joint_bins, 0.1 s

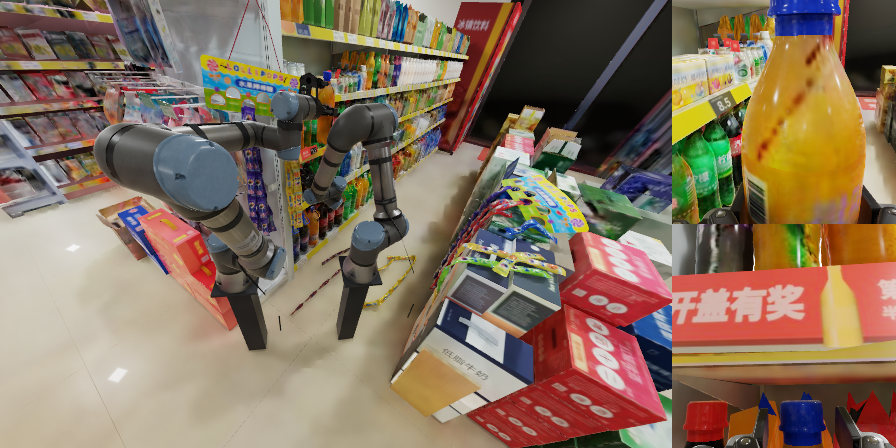R joints -60 -117 -129 -91 249 -171, 557 27 797, 57 74 37, 79 -61 0, 48. L joints -116 -68 -122 -1 86 1, 390 -114 1139, 84 -50 -19, -51 -86 0, 69. Camera -576 3 1346, 75 -17 -63, -14 -99 9

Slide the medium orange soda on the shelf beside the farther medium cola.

128 128 129 128 128 128 130 128 128 128 128 128 128 85
